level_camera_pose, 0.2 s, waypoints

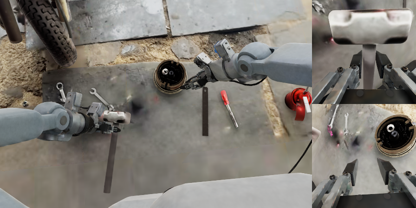R 108 1004 352, -62 79 0, 57 44 69, 40. L -146 1028 186, 50 86 5, 85 -49 -19, 24. Camera 1192, 0 96 27, 100 0 0
R527751338438579500557544569040 L463757297550586505585451481024

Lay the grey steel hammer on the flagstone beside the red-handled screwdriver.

R529749331429570498555558561045 L470753299561579506579439490000
